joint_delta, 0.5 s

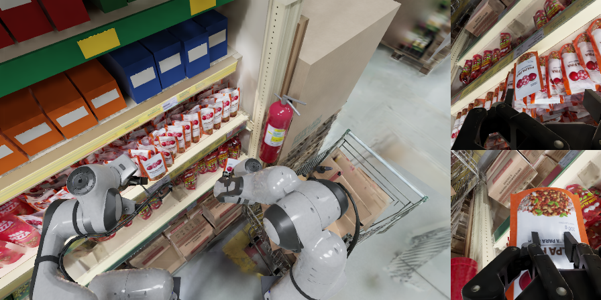R joints 25 12 3 -144 30 179 4, 509 -59 1, 34 20 -92, 9 97 24, 35. L joints 3 -62 7 -160 4 126 7, 349 330 293, 47 1 -88, 3 100 3, 89. Camera -93 -9 1133, 57 -1 -82, -1 -100 1

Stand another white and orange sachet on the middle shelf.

R436498624506478606403465
